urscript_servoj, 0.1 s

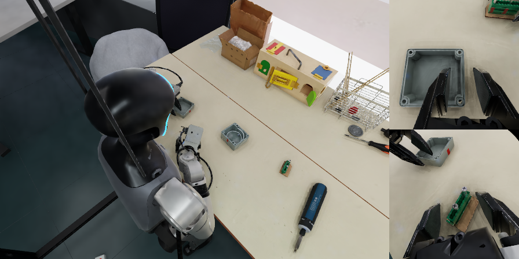R joints -18 -11 51 -31 27 56 -21, 208 89 22, 56 65 -52, 76 -66 -1, 55. L joints -22 66 -16 22 -23 -5 -78, 255 218 25, 14 -69 -71, -98 -22 2, 31. Camera -55 -245 725, 36 41 -83, 75 -66 0
servoj([-0.3220, -0.1974, 0.8833, -0.5406, 0.4781, 0.9739, -0.3626]) # right
rq_move(80) # right
servoj([-0.3838, 1.1575, -0.2866, 0.3847, -0.3993, -0.0803, -1.3671]) # left
rq_move(157) # left

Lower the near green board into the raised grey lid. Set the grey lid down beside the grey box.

servoj([-0.3219, -0.1999, 0.8904, -0.5422, 0.4735, 0.9684, -0.3571]) # right
rq_move(84) # right
servoj([-0.3839, 1.1655, -0.2775, 0.3786, -0.4042, -0.0776, -1.3562]) # left
rq_move(159) # left
